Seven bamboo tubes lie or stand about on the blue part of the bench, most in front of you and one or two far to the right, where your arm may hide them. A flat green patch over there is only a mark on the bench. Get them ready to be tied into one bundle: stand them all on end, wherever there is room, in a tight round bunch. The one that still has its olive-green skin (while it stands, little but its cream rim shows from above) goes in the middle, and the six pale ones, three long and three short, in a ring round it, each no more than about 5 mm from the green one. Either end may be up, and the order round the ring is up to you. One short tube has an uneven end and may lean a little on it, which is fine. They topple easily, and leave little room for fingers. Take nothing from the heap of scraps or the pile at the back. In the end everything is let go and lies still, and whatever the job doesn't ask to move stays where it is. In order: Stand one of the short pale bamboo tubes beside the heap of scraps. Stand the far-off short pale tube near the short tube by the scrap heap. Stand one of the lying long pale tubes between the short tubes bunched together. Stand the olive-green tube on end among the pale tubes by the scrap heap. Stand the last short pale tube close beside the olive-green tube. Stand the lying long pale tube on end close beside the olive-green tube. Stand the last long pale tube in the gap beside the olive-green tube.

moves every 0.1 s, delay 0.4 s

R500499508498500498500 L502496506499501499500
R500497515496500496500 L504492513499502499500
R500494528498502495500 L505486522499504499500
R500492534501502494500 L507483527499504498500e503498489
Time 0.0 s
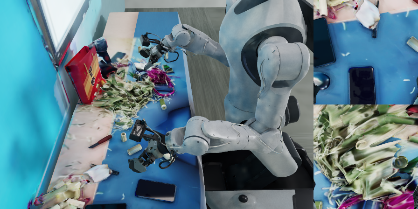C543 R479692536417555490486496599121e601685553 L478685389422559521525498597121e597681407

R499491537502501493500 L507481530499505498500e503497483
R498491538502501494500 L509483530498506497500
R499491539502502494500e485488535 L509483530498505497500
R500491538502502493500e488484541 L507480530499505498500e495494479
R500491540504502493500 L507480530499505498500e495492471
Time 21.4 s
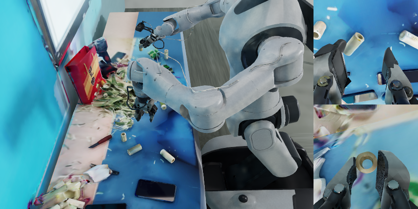C543 R473717622427563527534499594023e591638608 L488704447502600497594497467040e537624385

R505493464500498501490 L499493474489516506500
R505493464e504505499 L498493475490516507500e503462500
R505494463499498500490e504508498 L499493475491516508500
R505495462 L500494476491516507500
R505496462499498500490 L501497478493515506500e509484491
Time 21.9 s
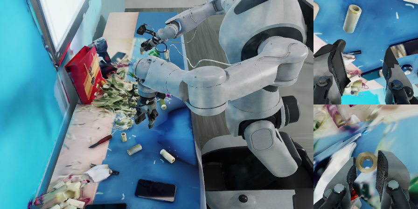C543 R476713604426562526533499594023e592636609 L488701435489598481582498442040e536606383

R504496461 L500497480493515507500
R504497461 L501499484495510506500
R504497461499498500490 L503502491497506503500
R504497461 L501502496499503501500e500485507
R504496461499498500490 Le497480513
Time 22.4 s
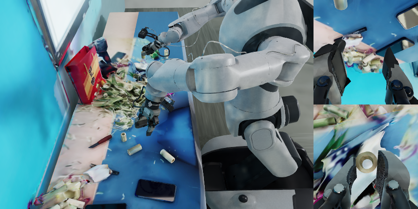C543 R478711589426562525531499595023e593639608 L487699424471592473564498424040e539596381

R504497460e497522489 L498497498
R504497460499498501490e497523488
R505499459 Le498486512
R505499460499498500490 Le497482516
R504499460
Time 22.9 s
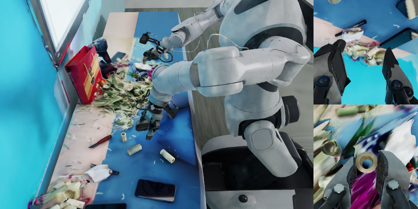C543 R481709570426562524529498596023e591648603 L487699421465590472559498419040e540591381

R505500460497499500490
R506501460497499500490 Le498487514
R505501461 Le498483518
R506502459498498499490 L499499499
R506502459498498499490
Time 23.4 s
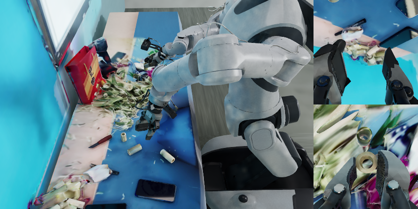C543 R483708554425562523527497596023e591661594 L487699420465590472559498419040e540586385

R504500461e500522467
R504501460e500521466 Le499489513
R505503460498498500490 Le499487516
R505504461 L499498498
R504504463e504516463
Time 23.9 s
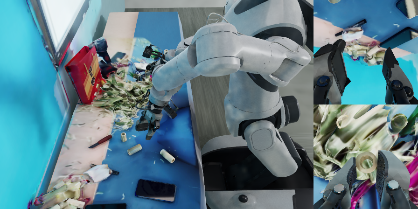C543 R486708534424562521525498597023e591674579 L487699421465590472558498419040e539581389

R504504461e507516458
R506507460498499498490 Le500493509
R506507461498498499490 Le500492511
R504507462e511508459
R504507463500498500490e515508453
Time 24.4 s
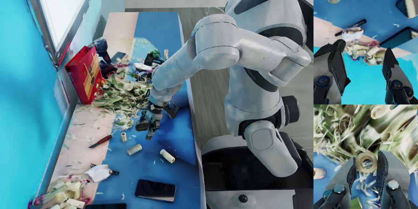C543 R488709516423561520524499597023e591682562 L487699421465590472558498419040e539579393

R506512462
R504512464
R502514467e511500464 Le500495507
R500514473499498499490e515498464 Le500494508
R503516480
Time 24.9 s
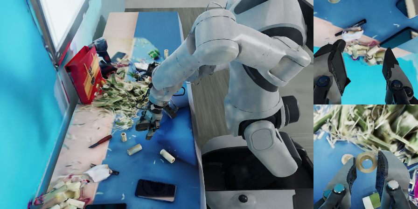C543 R490713498423562517521499598023e595686544 L487699421465590472558498419040e539577396

R502515489
R501514493e513497481
R501513495e516496477
R502513496
R501510498
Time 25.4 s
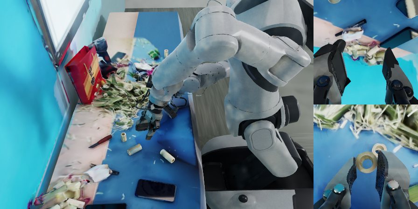C543 R491719486423562515520500598023e599686531 L487699421465590472558498419040e539576397

R500507499e504499494 Le500496505
R500507499e504499495 Le500496506
R501508500
R501509500
R501507501
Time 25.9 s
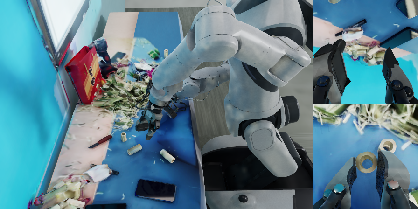C543 R491723484423562515519500598023e602685526 L487699421466590473558498419040e539575398

R501504501
R500502501
hold
hold
hold
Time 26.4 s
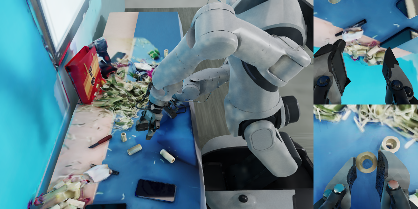C543 R491726484423562515519500598023e603684525 L487699421465590472558498419040e539575399

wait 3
Re497501505 Le500500500
R498504498
R495508496
R497506497e495500500 Le500500500
R497504497
R496504496
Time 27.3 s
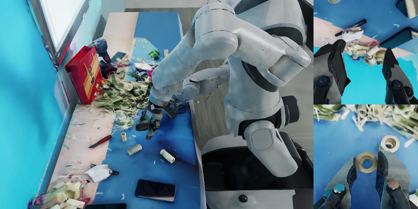C543 R490727484424563515520500598023e602684525 L487699421465590472558497419040e539575399

R498504497e497500499 Le500500500
R498504498e501499495
R498505498
R499507497
R499504497e495501503 Le500500500
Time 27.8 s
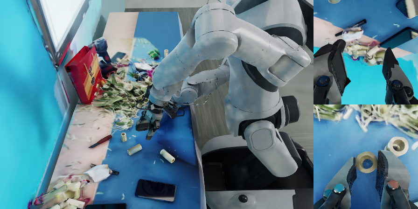C543 R489729483424563516520500598023e600685525 L487699421465590472558497419040e539575399

R499503499
R499503500
R500503501
hold
hold
